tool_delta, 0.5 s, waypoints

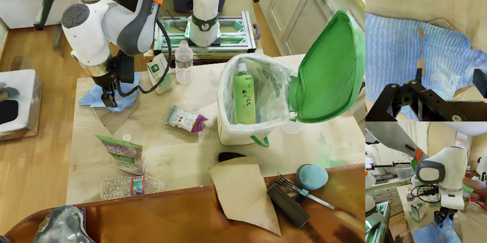R -249 707 464, 0 100 0, 9 0 -100, 74. Camera 779, -1 89 46, 100 1 0

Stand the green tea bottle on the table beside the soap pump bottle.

R629522378503503438500
